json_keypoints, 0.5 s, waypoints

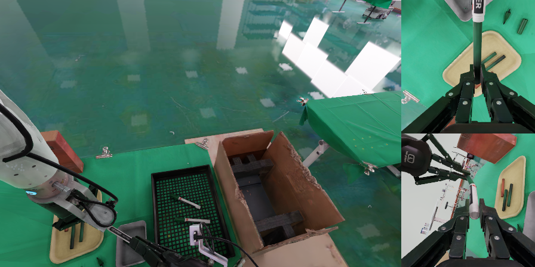R 337 56 208, 58 81 -9, 25 -29 -92, 13. L 428 188 213, 7 10 -99, -82 57 0, 9. Camera 221 -57 778, 63 -18 -75, -19 -98 7
{"right": {"points": [266.9, -41.1, 219.1, 332.7, 60.6, 223.4, 341.1, 51.0, 192.8]}, "left": {"points": [419.6, 175.6, 332.2, 416.3, 196.1, 213.2, 439.7, 179.7, 213.1]}}

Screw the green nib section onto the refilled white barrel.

{"right": {"points": [267.6, -41.2, 219.6, 334.1, 59.2, 217.7, 339.2, 53.4, 199.2]}, "left": {"points": [423.8, 181.0, 329.9, 417.2, 189.2, 210.0, 433.4, 177.6, 210.0]}}
